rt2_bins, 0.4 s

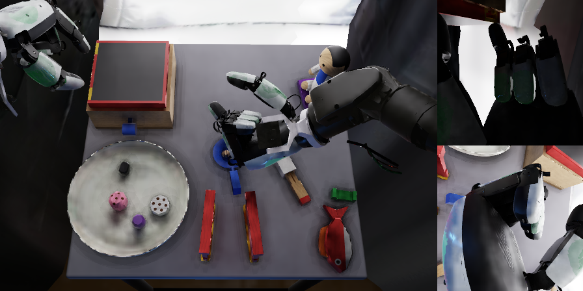R 513 -13 102, 86 33 -38, 50 -48 72, 41, tips 36 102 75, 38 37 82, 11 74 12, 24 73 -4, 37 72 -19. L 572 232 99, -1 -90 -43, 100 -1 0, 53, tips 49 -112 61, 49 -34 66, 29 -76 1, 46 -71 -7, 57 -73 -27. Camera 149 0 702, 41 0 -91, 0 -100 0

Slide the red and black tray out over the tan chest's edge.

0 144 140 125 97 90 163 151 128 127 128 128 128 128 128 128 128 128 128 128 128 128 128 128 128 128 128 128 128 123 128 128 128 128 128 128 128 128 128 128 128 128 128 128 128
